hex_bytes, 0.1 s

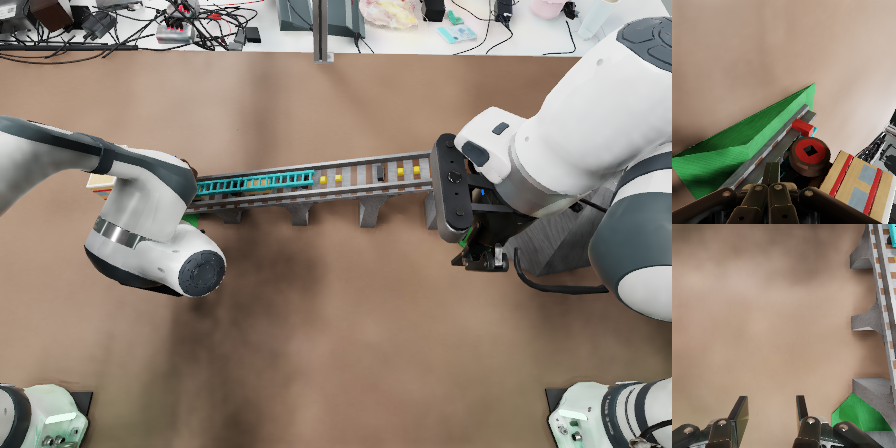R 191 522 229, -13 99 1, 2 0 100, 42. L -362 752 375, -55 64 54, -75 -66 1, 0. Camera 847, 2 89 45, 100 -3 0

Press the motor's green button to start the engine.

80080080080080080084D800800800800800800FFB
